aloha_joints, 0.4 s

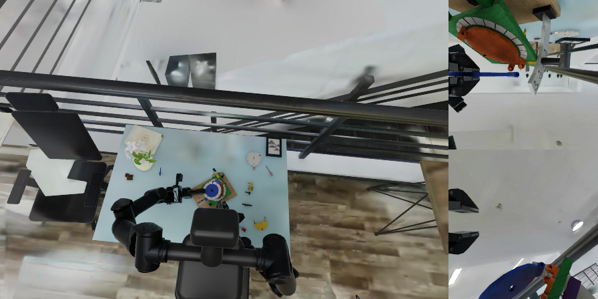R joints 26 -22 43 -95 -115 11 64, 224 -16 236, 78 35 51, 13 72 -68, 27. L joints -22 47 -69 -73 106 35 -60, 299 99 148, 17 -98 13, 1 13 99, 6. Camera 72 -22 1427, 37 1 -93, 8 -100 2
[-0.391, 0.824, -1.203, -1.282, 1.846, 0.608, -1.055, 0.06, 0.460, -0.375, 0.754, -1.654, -2.006, 0.197, 1.121, 0.26]

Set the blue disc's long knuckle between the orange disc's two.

[-0.390, 0.820, -1.201, -1.272, 1.846, 0.605, -1.055, 0.00, 0.460, -0.375, 0.754, -1.654, -2.006, 0.197, 1.121, 0.27]
